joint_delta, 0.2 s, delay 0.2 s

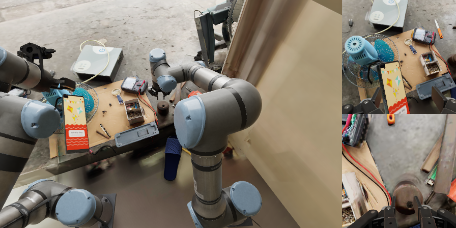R joints 106 -65 94 -121 -91 16, 576 -1 114, 6 0 -100, 0 -100 0, 34. L joints 71 -127 113 -104 -82 -16, 376 361 422, 48 0 -88, -1 -100 0, 87. Camera -112 -30 938, 57 -3 -82, -5 -100 0

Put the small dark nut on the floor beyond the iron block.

R498496512491500498499
